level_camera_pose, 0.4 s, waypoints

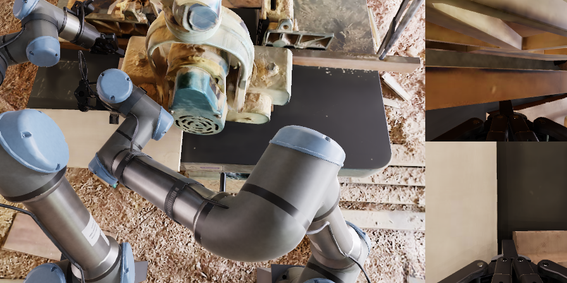R -335 850 439, -33 90 29, 4 -29 96, 0. L -340 848 648, 55 83 14, 84 -55 -4, 0. Camera 878, -3 94 35, 100 3 0
R416713360467590529504471596000 L415712412555583514584445496000

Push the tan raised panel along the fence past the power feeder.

R419714360467590528504471596000 L419714412554583514584446496000
